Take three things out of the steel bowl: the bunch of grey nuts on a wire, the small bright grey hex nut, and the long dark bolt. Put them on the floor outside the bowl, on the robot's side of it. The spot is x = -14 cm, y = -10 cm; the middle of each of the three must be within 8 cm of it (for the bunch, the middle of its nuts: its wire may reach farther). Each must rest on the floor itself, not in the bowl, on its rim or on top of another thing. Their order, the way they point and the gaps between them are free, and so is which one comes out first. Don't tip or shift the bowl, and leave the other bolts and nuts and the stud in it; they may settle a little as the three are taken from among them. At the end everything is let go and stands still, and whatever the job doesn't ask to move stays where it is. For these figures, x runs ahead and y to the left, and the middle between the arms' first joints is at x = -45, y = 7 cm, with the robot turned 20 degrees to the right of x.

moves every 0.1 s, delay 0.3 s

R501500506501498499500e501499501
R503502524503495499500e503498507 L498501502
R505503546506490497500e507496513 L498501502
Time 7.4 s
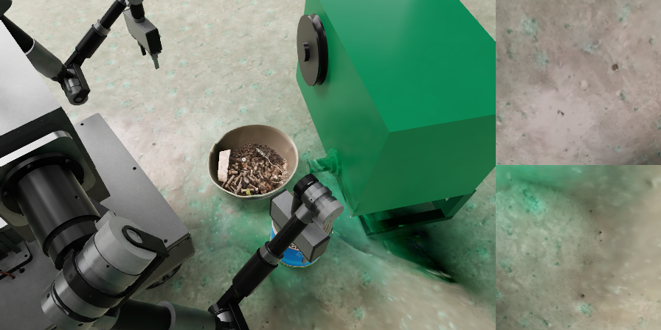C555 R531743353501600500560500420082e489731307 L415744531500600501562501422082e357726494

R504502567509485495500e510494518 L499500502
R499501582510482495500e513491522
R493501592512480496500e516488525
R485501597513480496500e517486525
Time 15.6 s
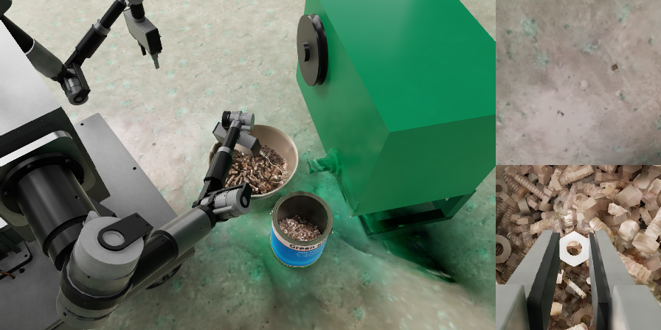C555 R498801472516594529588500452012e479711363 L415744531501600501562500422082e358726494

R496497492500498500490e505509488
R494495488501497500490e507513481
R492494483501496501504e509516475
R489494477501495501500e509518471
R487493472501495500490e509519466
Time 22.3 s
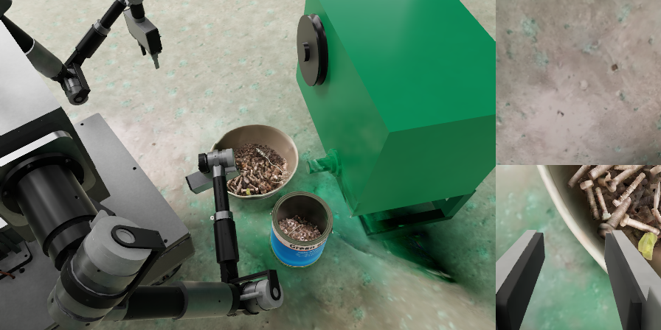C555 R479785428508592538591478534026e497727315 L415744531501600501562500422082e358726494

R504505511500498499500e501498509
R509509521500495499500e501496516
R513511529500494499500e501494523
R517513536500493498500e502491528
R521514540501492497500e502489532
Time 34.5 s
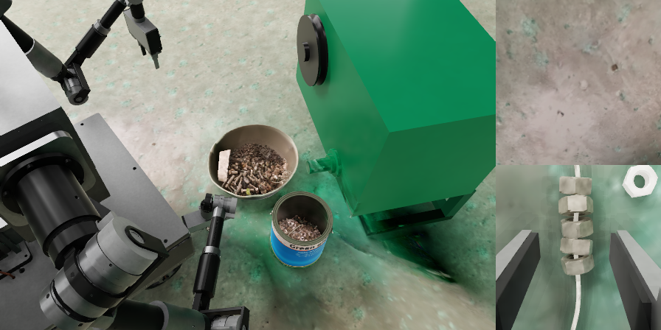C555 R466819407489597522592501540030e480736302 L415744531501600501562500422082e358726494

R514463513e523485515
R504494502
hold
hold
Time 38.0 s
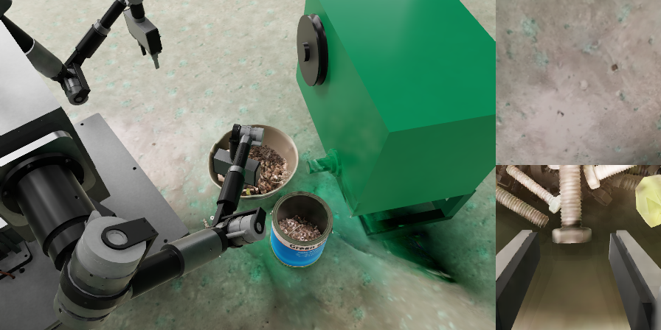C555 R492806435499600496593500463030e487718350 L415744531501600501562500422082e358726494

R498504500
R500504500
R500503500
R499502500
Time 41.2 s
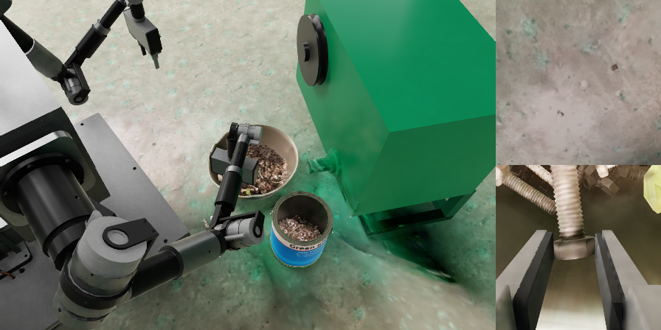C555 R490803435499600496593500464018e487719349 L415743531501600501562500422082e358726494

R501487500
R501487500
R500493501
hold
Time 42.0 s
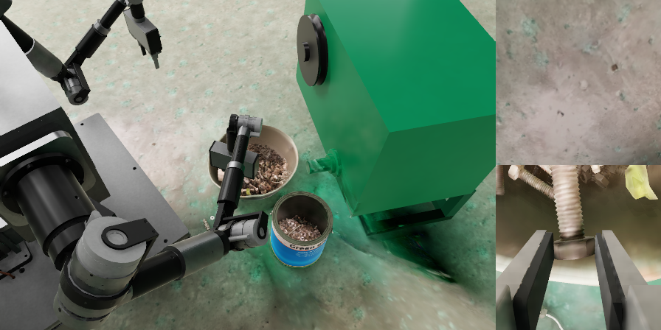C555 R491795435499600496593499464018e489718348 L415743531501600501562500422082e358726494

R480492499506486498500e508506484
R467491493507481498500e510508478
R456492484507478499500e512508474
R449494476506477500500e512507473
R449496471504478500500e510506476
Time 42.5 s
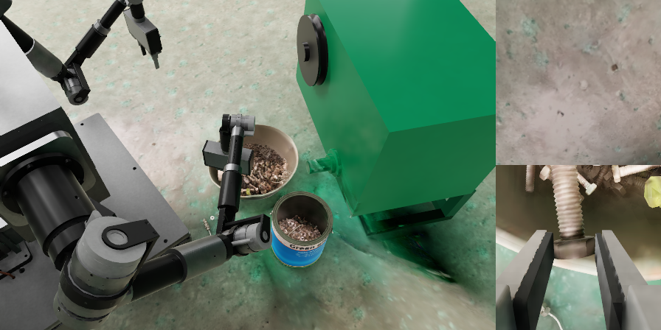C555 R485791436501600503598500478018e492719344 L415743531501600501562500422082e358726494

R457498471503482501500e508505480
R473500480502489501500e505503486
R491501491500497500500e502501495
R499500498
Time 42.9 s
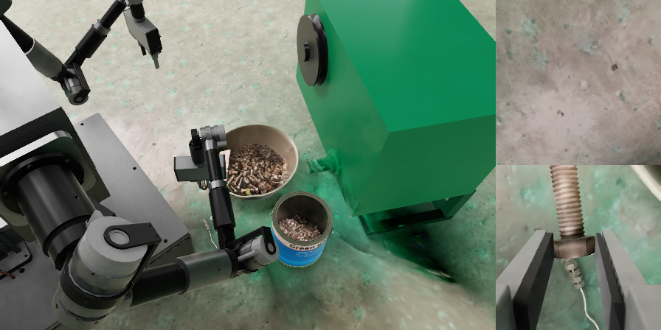C555 R463788426498599512599501511018e496722335 L415743531501600501562500422082e358726494

hold
hold
hold
R500507502501498501500e498502498
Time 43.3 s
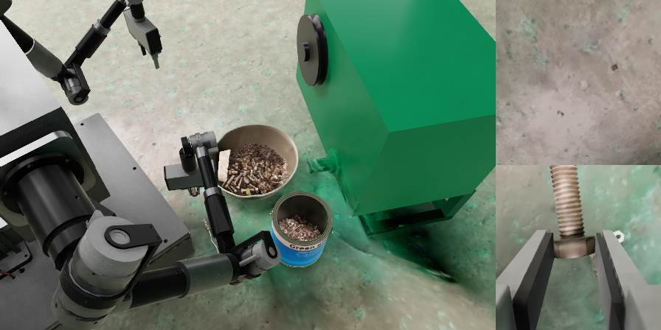C555 R458789421496599512598502518018e497723331 L415743531501600501562500422082e358726494

R499523505502495501500e491508493
R499543504502491501500e483514488
R499555501503488501500e479517484
R499558496503489500500e478516482
R499552491502491499500e480513485
R499533492501494499500e487508490
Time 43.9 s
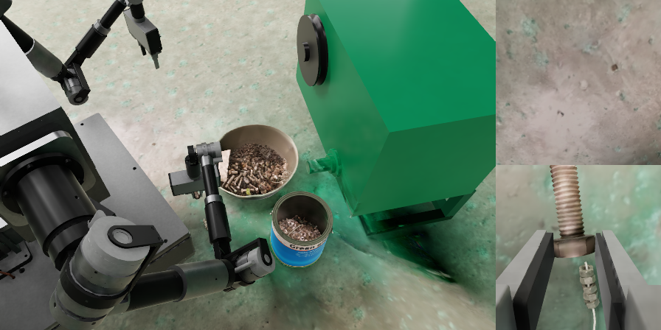C555 R459801424494599516596502528017e493726328 L415743531501600501562500422082e358726494

R498513496e495503496
R499502499
hold
hold
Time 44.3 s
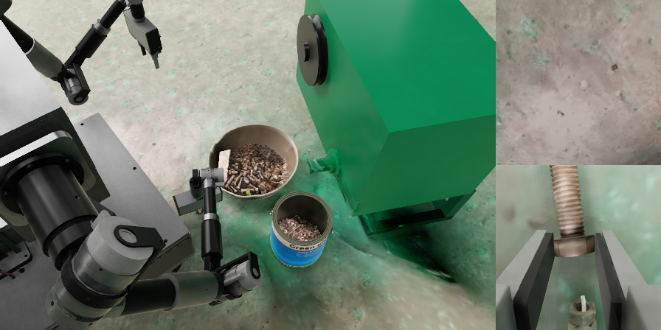C555 R459820420493598517592500539017e486731323 L415743531501600501562500422082e358726494

hold
R500501500
R500502500
R500503499e489505496
R500503500e489505496
R498503500
R500502500
R500502499
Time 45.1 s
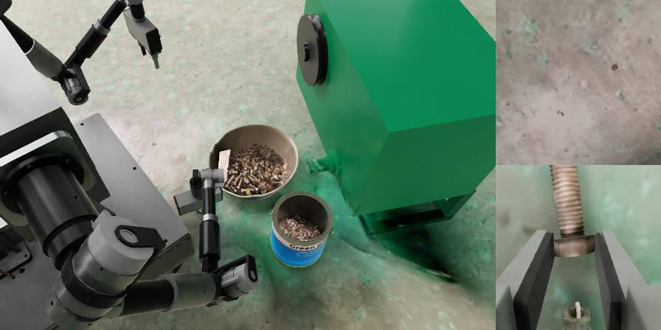C555 R459820422493598518592499539017e484732322 L415743531501600501562500422082e358726494

R500503499
R500502500
hold
hold
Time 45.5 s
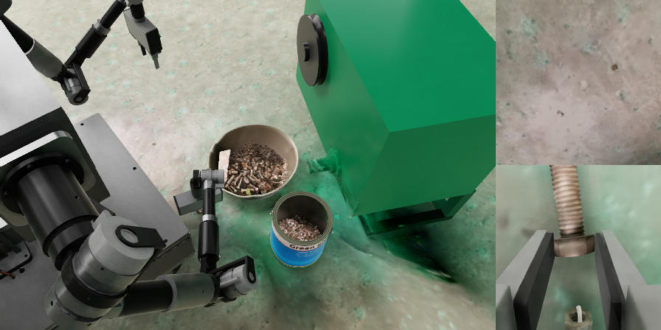C555 R459820422493598518592499539017e483733322 L415743531501600501562500422082e358726494

hold
R500501499500500500518
R500501500500499500518
hold
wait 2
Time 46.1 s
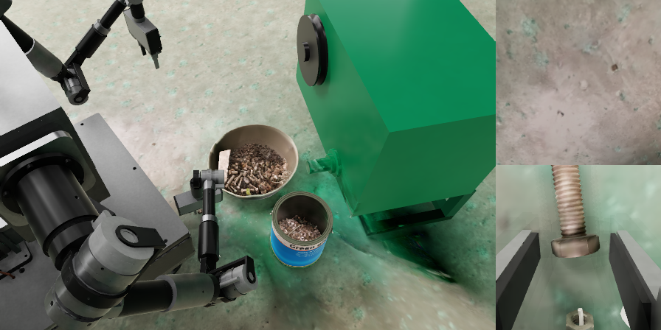C555 R459821422493598518592500539032e483733322 L415743531501600501562500422082e358726494

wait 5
R502488503500501501500e506497501
R506456509501502501500e522490506
R510425512e537480511
R510413507e543474514
R510421498500498499500e540473512
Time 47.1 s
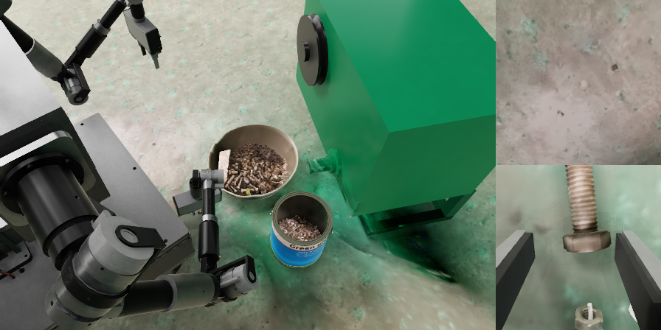C555 R458817421492598517592501540035e485731323 L415743531501600501562500422082e358726494

R508450495e526481507
R504481499e511492502
R501497500
hold
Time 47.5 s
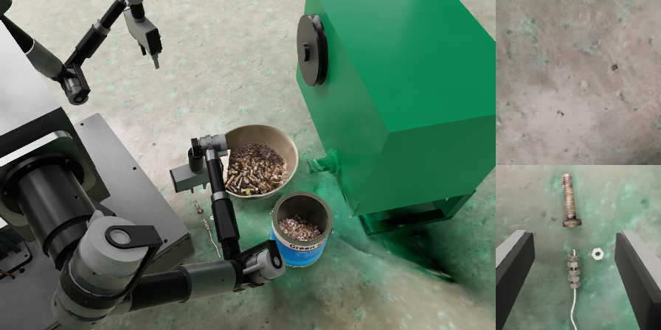C555 R461784423491598518592501540035e500723328 L415743531501600501562500422082e358726494

hold
hold
hold
hold
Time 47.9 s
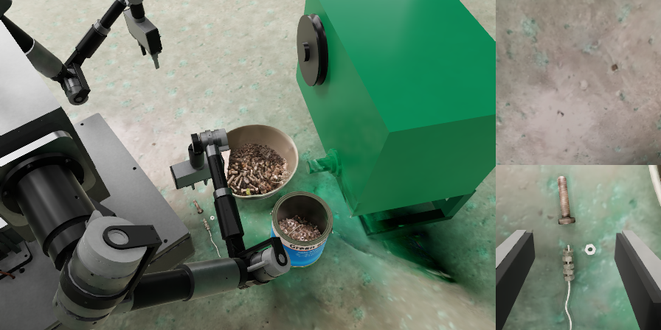C555 R462781423492598518592500540035e502720328 L415743531501600501562500422082e358726494

hold
hold
hold
hold
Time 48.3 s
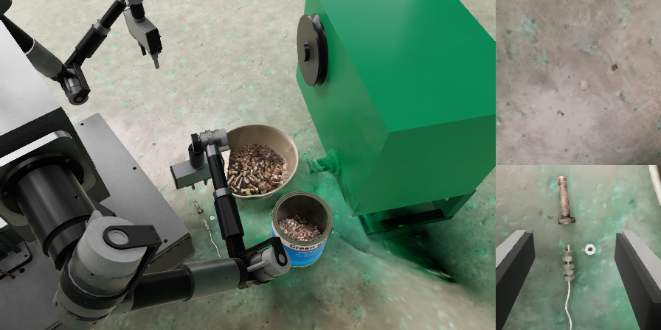C555 R462781423492598518592500540035e502720328 L415743531501600501562500422082e358726494

hold
hold
hold
hold
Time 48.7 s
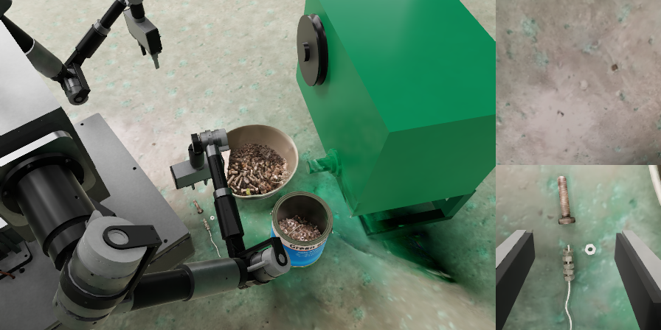C555 R462781423492598518592500540035e502720328 L415743531501600501562500422082e358726494

done
